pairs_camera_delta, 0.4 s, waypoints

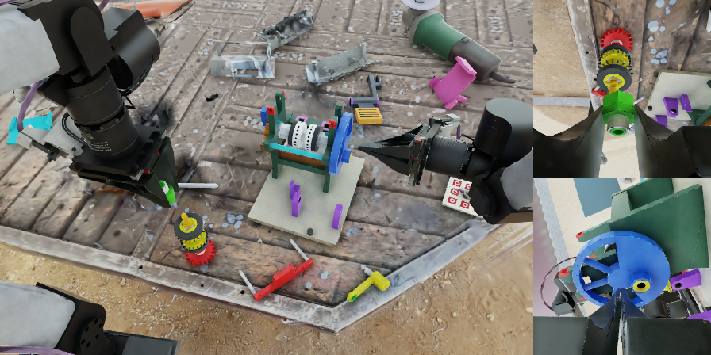R 165 -50 607, -84 -29 46, -2 86 51, 0. L -142 21 518, 7 64 77, 26 -75 60, 26. Camera 558, -8 -62 -78

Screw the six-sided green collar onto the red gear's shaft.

R: position x=+0 y=+0 z=+0 rotation rx=-0.1 ry=+0.0 rz=+0.0 | L: position x=+22 y=+18 z=-3 rotation rx=+1.7 ry=+1.6 rz=+1.1 grip=-26
